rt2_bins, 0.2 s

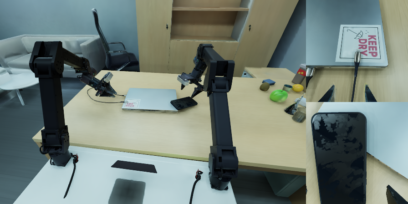R 449 -203 86, -13 32 -94, 79 61 10, 88. L 386 220 74, 8 -81 -58, -99 -10 1, 31. Camera -282 -110 532, 80 12 -59, 15 -99 0

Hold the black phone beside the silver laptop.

0 128 128 128 127 127 128 0 128 128 128 128 128 128 167
